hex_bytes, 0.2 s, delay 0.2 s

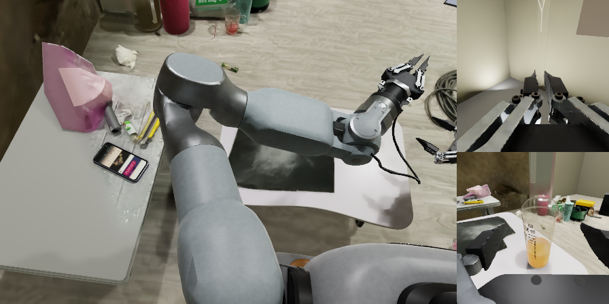R 581 745 483, -74 6 68, 68 0 74, 92. L 484 550 550, 67 -6 74, -74 1 68, 10. Camera 923, 5 88 47, 100 -5 0

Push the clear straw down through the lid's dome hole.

8008008008008008000008027DB83B8047DD7FEF5F
